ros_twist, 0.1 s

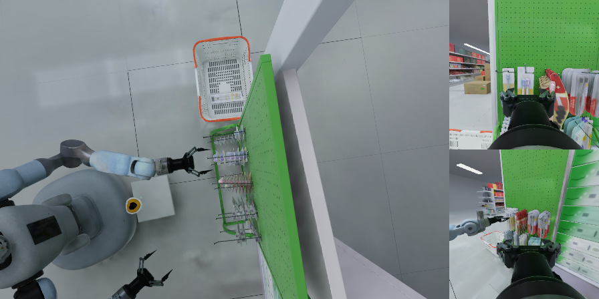R 418 -320 751, 92 27 -28, 28 -96 1, 103. L 773 -17 720, 96 -29 -1, -29 -96 0, 88. Camera 818 -62 2104, 2 4 -100, 91 -42 0

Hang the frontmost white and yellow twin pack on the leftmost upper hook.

right_twist: {linear: {x: 0.000, y: 0.000, z: 0.000}, angular: {x: 0.00, y: 0.00, z: 0.00}}
right_gripper: {position: 0.103}
left_twist: {linear: {x: 0.031, y: -0.005, z: -0.006}, angular: {x: 0.03, y: -0.02, z: 0.00}}
left_gripper: {position: 0.082}
